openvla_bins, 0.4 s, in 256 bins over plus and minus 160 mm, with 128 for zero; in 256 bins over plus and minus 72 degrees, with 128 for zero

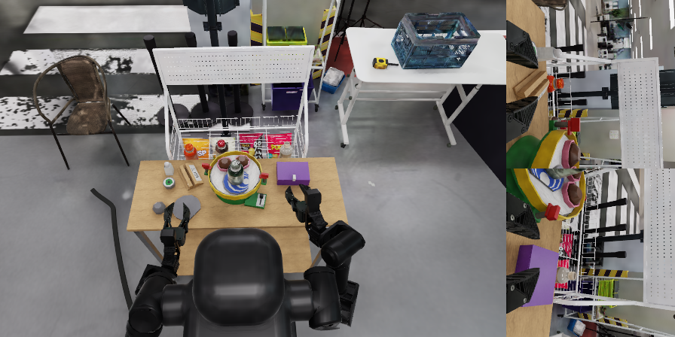R 166 73 1215, -19 -55 81, 98 -17 12, 37. L -302 146 1257, -3 -79 61, 100 1 6, 37. Camera 1361, 1 -55 -84

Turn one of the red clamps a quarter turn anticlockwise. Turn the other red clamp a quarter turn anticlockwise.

113 98 134 121 131 139 99 135 115 131 119 125 140 98
